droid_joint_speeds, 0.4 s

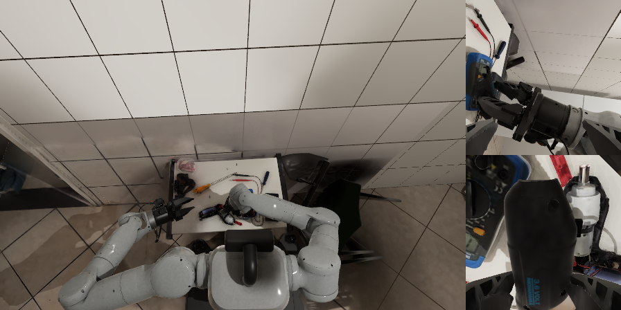R joints -48 -68 18 -107 -63 -56 76, 343 56 101, 22 19 -96, -65 76 0, 43. L joints 155 -18 -116 -107 -125 43 -35, 293 220 228, 45 -88 -17, 15 -11 98, 69. Camera -97 35 1384, 48 1 -88, 1 -100 -1

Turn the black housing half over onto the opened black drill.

[0.23, -0.01, -0.28, 0.09, 0.03, 0.14, -0.11, 1.00, 0.06, 0.03, -0.03, 0.00, -0.01, -0.03, -0.02, 0.12]
